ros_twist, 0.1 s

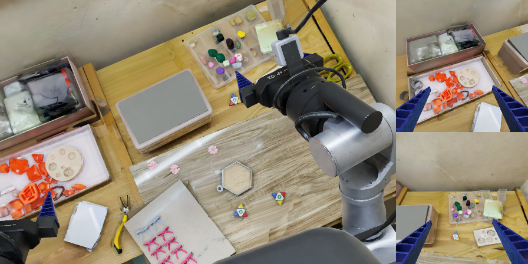R 440 -202 191, 80 16 -58, 16 -99 -5, 103. L 339 321 170, 78 -21 -60, -26 -97 1, 103. Camera 181 19 957, 21 -7 -97, -32 -95 0

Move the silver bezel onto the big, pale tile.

right_twist: {linear: {x: -0.006, y: 0.189, z: 0.028}, angular: {x: 0.31, y: 0.09, z: 0.28}}
right_gripper: {position: 0.103}
left_twist: {linear: {x: 0.000, y: 0.000, z: 0.000}, angular: {x: 0.00, y: 0.00, z: 0.00}}
left_gripper: {position: 0.103}
